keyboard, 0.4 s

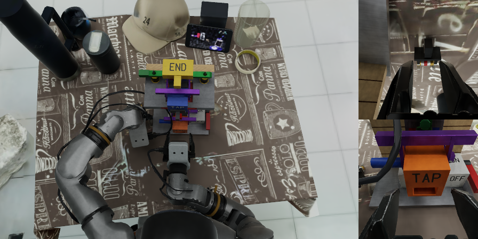R -14 799 175, 4 39 92, 100 0 -4, 57. L -145 829 255, -5 93 35, -99 1 -17, 27. Camera 873, -2 96 27, 100 2 0

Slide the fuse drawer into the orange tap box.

R> x1 L> a1 i1 x1
